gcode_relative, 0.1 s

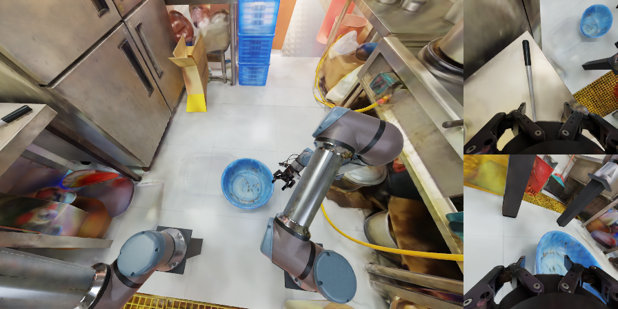R 405 -250 197, -55 56 -63, 30 83 47, 88. L 245 908 909, -6 9 -99, -58 -82 -4, 87. Camera 57 -10 1208, 49 8 -87, 10 -99 -4

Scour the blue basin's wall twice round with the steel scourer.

T2 G91 G1 X-16.9 Y-2.1 Z-3.3 A2.3 B2.5 C-2.3 S87.4
